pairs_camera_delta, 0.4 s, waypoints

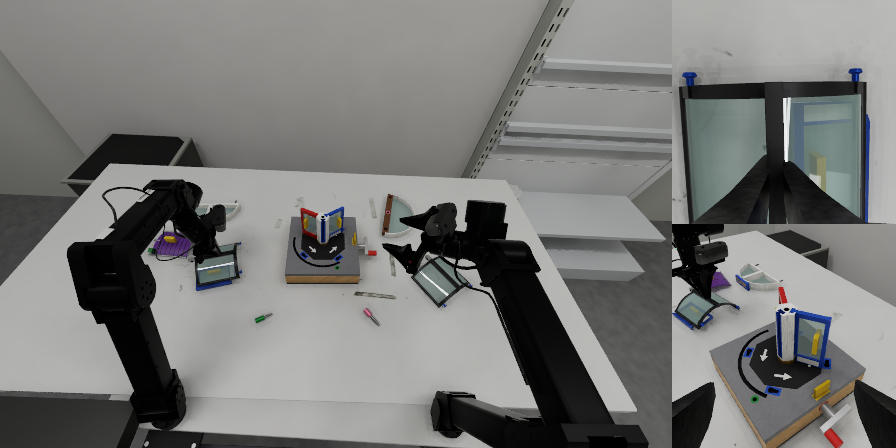R 136 21 620, -77 -16 61, 56 -61 55, 87. L -348 84 797, 23 63 74, 25 69 -67, 10. Camera 739, 3 -64 -77

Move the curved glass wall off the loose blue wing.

R: position x=+1 y=+0 z=+0 rotation rx=+0.1 ry=+0.0 rz=-0.1 grip=+1 | L: position x=+1 y=-28 z=-34 rotation rx=+0.1 ry=+0.0 rz=-0.1 grip=-10
